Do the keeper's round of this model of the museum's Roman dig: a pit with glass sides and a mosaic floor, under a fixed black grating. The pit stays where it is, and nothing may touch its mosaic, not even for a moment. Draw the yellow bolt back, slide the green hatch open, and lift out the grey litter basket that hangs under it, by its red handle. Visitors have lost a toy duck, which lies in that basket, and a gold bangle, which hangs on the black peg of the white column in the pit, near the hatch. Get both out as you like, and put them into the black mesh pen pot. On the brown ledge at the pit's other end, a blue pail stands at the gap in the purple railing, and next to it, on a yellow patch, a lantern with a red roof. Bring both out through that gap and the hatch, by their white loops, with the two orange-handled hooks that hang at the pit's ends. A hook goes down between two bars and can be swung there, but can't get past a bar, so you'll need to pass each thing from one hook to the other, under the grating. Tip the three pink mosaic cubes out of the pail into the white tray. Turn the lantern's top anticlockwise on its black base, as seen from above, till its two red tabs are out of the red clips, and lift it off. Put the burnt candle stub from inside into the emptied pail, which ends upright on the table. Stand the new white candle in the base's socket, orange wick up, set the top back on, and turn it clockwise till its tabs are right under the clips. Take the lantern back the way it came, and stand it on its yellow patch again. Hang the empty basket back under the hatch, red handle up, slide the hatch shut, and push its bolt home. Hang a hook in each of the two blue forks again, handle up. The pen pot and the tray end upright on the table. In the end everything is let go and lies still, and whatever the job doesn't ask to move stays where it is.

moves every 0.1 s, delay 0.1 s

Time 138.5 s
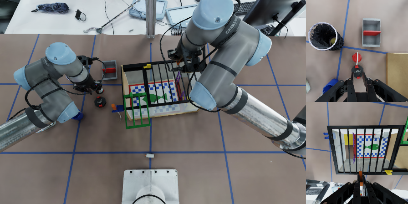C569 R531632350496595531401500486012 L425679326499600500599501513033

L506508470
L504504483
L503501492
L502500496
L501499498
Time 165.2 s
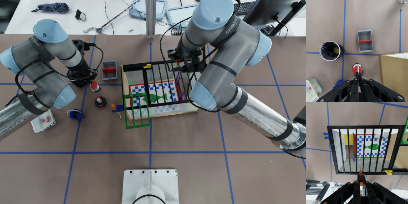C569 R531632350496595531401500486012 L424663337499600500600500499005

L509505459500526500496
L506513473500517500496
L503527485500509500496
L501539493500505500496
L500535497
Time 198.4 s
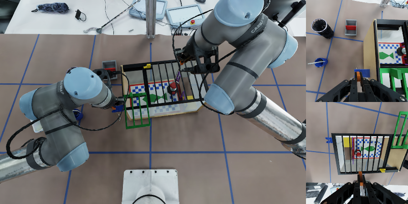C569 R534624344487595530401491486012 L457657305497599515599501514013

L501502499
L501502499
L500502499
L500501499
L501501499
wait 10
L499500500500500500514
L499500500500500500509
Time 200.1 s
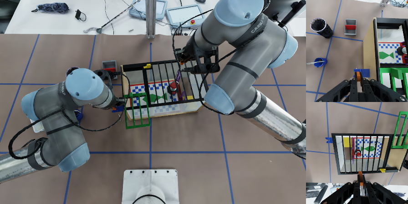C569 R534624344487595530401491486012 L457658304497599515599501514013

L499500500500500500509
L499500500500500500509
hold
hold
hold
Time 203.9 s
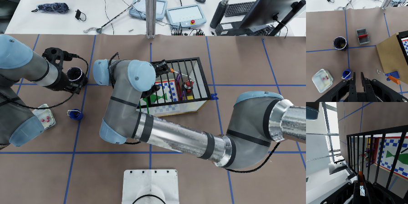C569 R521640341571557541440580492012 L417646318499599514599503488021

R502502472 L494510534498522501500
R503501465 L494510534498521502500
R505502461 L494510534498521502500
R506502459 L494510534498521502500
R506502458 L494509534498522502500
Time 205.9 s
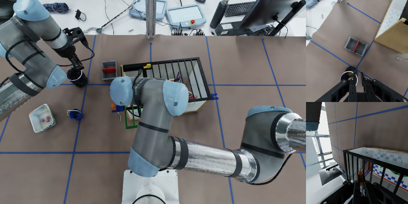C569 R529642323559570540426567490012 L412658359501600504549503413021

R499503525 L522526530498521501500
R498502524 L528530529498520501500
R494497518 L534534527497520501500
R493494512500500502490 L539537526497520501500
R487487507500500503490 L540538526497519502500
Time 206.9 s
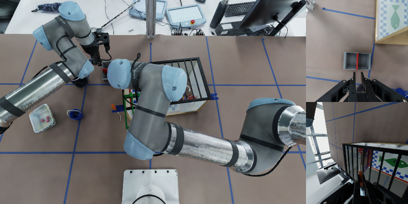C569 R525638331555574539423563490012 L428674374500600500516500401021

R494467508497499522490 L504504500
R500465510496500527490 L502503499
R511466511495500533490 L502502499
R519466512495500537490 L501502499
R523471511495499537490
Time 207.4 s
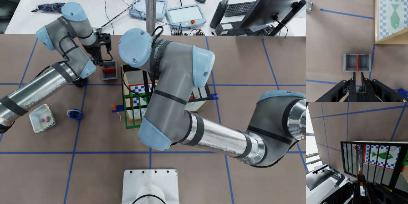C569 R524628333536586536410542488012 L429675375500600500513500401021

R524476510496499534490
R518483506497499525490
R512489504498499516490
R507493501499499509490
R503496500499499504490
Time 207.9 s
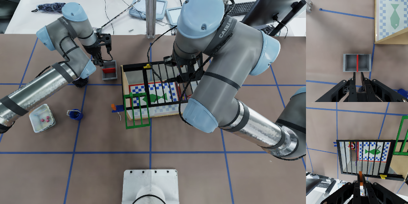C569 R530622336507594533402512487012 L429676375500600500513500401021

R502498500
hold
hold
hold
hold
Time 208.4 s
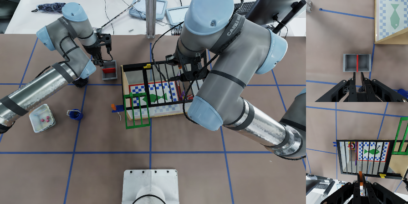C569 R530621336505595532402510486012 L429676375500600500513500401021

hold
R500491499500500502490 L510509501
R501481498 L520519503
R505467497499500507490 L524527503
R510455497499500511490 L525532503
R509449496499500510490 L518538502
R508448495499500507490 L510543501
R506461495500500504490 L505535501
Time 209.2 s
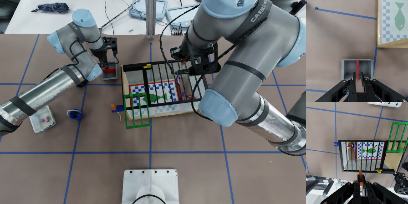C569 R532611336498595531401503486012 L435684375500600500513500401021

R503473496 L502526500
R501484497 L501516500
R500492499 L500508500
R500496499 L500504500
hold
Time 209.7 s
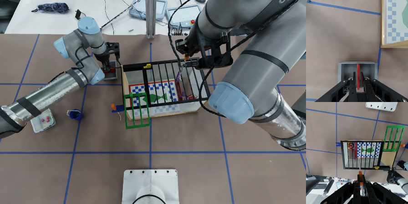C569 R533603335496595531401500486012 L436691376500600500513500401021

hold
hold
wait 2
R507493499 L500500500500500501480
R515485498 L500500500500499501480
R529483494 L500500500500499501480
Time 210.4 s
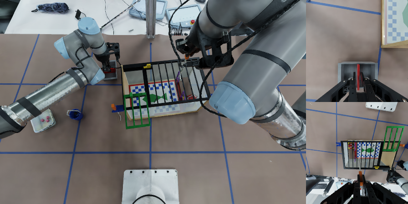C569 R534602334496595531401500486012 L436691376500600500513500401021

R541485491
R561491486 L500500500500500500494
R578496482 L500500500500500500494
R594499477 L500500500500500500494
R605501474
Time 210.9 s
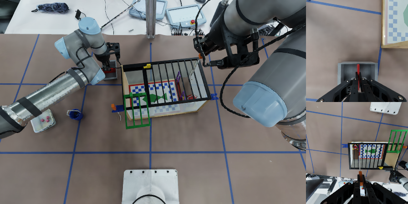C569 R548599331496595532401500486012 L436691376499600500514500401007

R607501473
R606501473
R592508476
R579515479
R559529484
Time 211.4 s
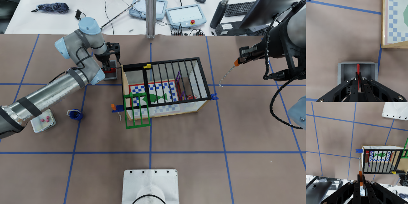C569 R578599324496595531401500486012 L436691376499600500514500401007

R544540488
R526559492
R514574495
R506587497
R502595498
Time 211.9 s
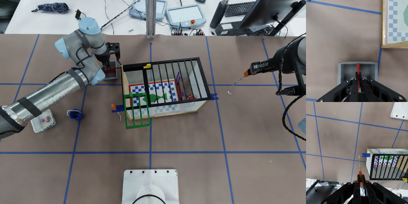C569 R591615321495595532401500486012 L436691376499600500514500401007

R500599498
R499602498
R499593498
R500583498
R497562498
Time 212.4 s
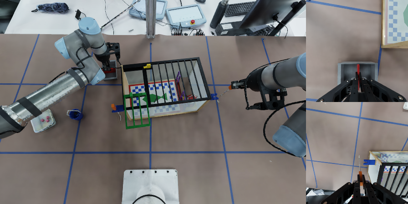C569 R590641321495595532401500486012 L436691376499600500514500401007

R494543498
R486527497
R479516496
R473510495
R471508495
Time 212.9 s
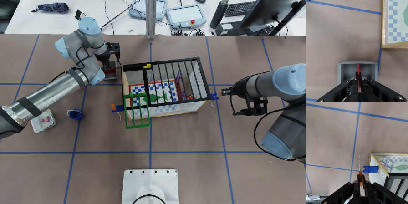C569 R587653320495595532401500486012 L436691376499600500514500401007

R476508495
R481508496
R488509497
R494510498
R497508499
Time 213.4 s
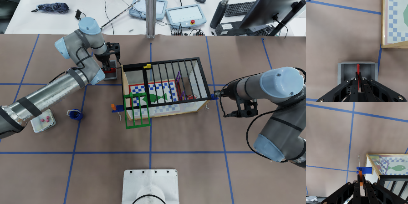C569 R580655319495595532401500486012 L436691376499600500514500401007

R499506499
R500504500
R500503499
R500503499
R500502499
R500502499
R500502500
R500502500
R500502500
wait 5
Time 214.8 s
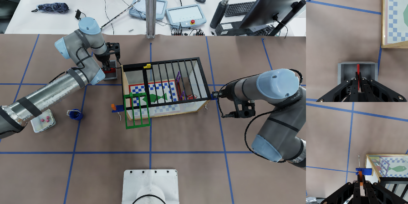C569 R580657319496595532401500486012 L436691376499600500514500401007

hold
R501501499499500500514 L500488500
R501501499499500500509 L500477500
R501501499499500500509 L500454500
R501501499499500500509 L498435501
L498416500
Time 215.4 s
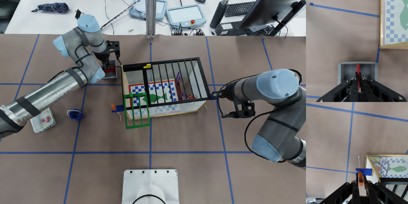C569 R580657319496595531401500486021 L436685375499600500514500401007

L498403500
L498395500
L499391499
L502396497
L506401494
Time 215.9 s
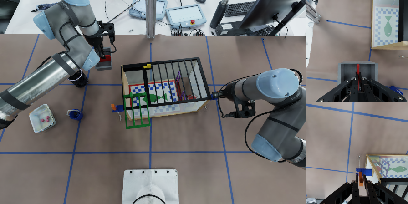C569 R580657319496595531401500486021 L436655375499600499514500401007

L515416485
L524429477
R499489500 L537447465
R499478500 L548462455
R499463501 L560476443
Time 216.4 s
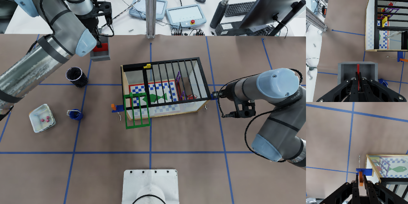C569 R580657319496595531401500486021 L441635370499600500514500401007

R500452501 L570488433
R504452510 L576493428
R508456519 L579496425
R514461537 L576497428
R520464551 L573497431
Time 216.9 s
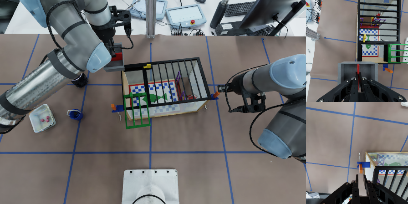C569 R581644321496595531401500486021 L462630351499600500514500401007

R521470553 L560499443
R521475551 L548502454
R515482537 L531511470
R510489524 L518520482
R505494513 L510519491
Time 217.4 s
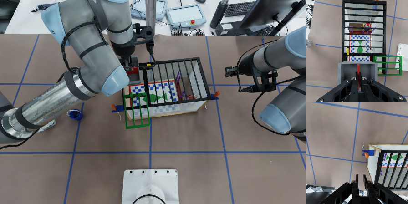C569 R587635336496595531401500486021 L479632335499600500514500401007

R502497506 L505516495
R501499503 L501512498
L500508499
L500505500
L500503500
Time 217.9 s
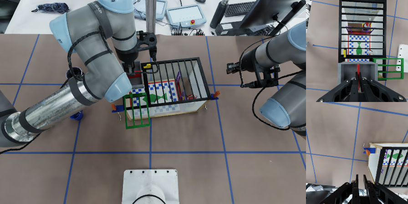C569 R587635338496595531401500486021 L480635334499600500514500401007

L500502500
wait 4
L500509500
L501516500
L501521500
L500524500
L500529500
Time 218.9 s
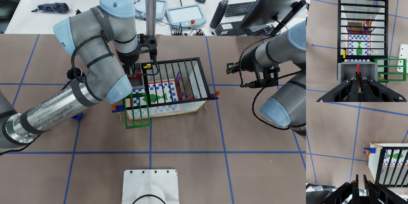C569 R587635338496595531401500486021 L480639334499600500514500401007

L500535500
L500535500
L500534500
L499526500
L499520500
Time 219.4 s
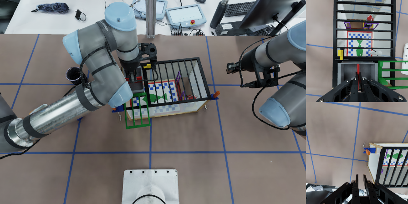C569 R587635338496595531401500486021 L481649334499600500514500401007

L499512500
L500507500
L500504500
hold
hold
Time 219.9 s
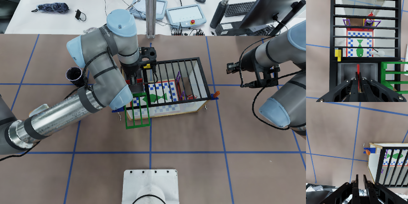C569 R587635338496595531401500486021 L481652334499600500514500401007

hold
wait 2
L500500500500500500528
L500499500500500500528
L500499500500500500528
L500499500500500500528
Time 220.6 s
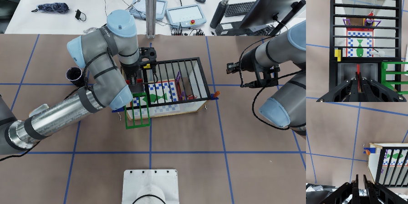C569 R587635338496595531401500486021 L480652334499600500514500401014

L500499500500500500514
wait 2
L500489500
L500479500
L500466499
L501455499
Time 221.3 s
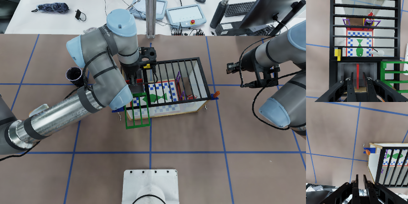C569 R587635338496595531401500486021 L480650333499600499514500401035

L500459490
L500465482
L498477466
L497486452
L497494444
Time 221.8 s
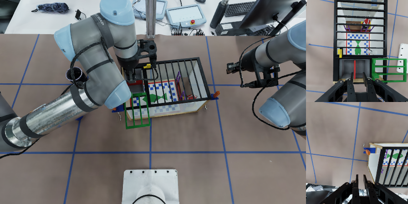C569 R587635338496595531401500486021 L480639328499600500514500401035

L496498441
L497504453
L498509466
L498519480
L499527490
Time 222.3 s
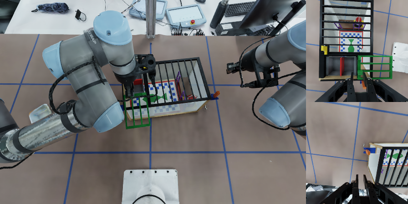C569 R587635338496595531401500486021 L479640314499600500514500401035

L499524501
L499518508
L496511526
L494506541
L491502561
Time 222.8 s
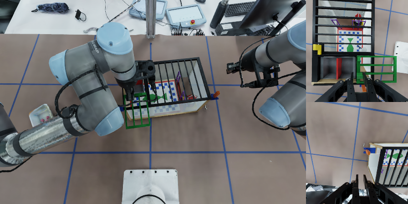C569 R587635338496595531401500486021 L479645315499600500514500401035

L490500575
L489499582
L489498586
L490498577
L491498566
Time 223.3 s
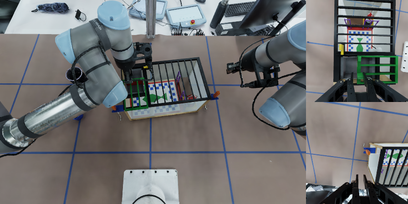C569 R587635338496595531401500486021 L476646336499600500514500401035

L494498546
L496498530
L498498517
L499498509
L500499505
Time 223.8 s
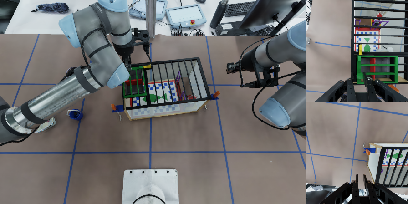C569 R587635338496595531401500486021 L474646349499600499514500401035

L500499503
L500499503
L500499502
L500499502
L500499502
L500499502
L500499502
L500499502
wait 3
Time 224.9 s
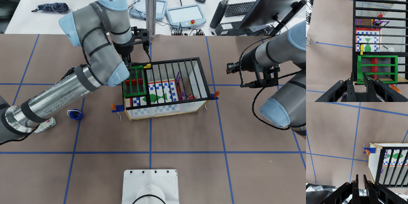C569 R587635338496595531401500486021 L474646350499600500514500401035

hold
L500500500
L500500501
L500500502
L500500503
L500500503
L500500504
L500500503
L500500500
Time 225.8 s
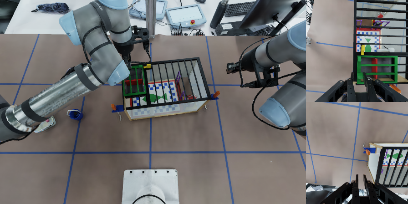C569 R587635338496595531401500486021 L474646351499600499514500401035

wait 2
L499499498
L499500497
L499501496
L499502496
L499503496
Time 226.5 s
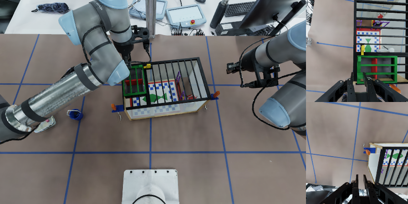C569 R587635338496595531401500486021 L474645351499600500514500401035

L500503496
L500503496
L500502497
L500502498
L500491497
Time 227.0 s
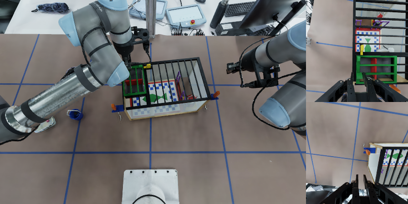C569 R587635338496595531401500486021 L474646350499600500514500401035

L500481496
L505478495
L510477496
L525482497
L538488496
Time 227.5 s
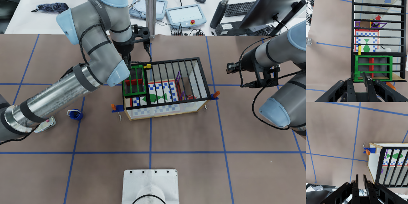C569 R587635338496595531401500486021 L475641349499600500514500401035

L559493495
L576497492
L578498493
L576498493
L559501494
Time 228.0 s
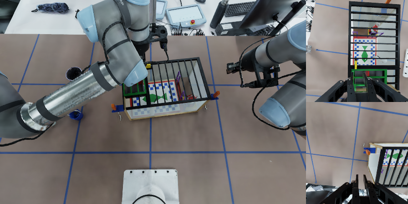C569 R587635338496595531401500486021 L492640347499600500514500401035

L544504496
L526513497
L514521499
L502518499
L494513499
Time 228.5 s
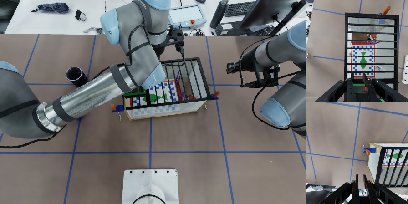C569 R587635338496595531401500486021 L504642346499600500514500401035

L485508498
L478505497
L481502497
L483500499
L488499501
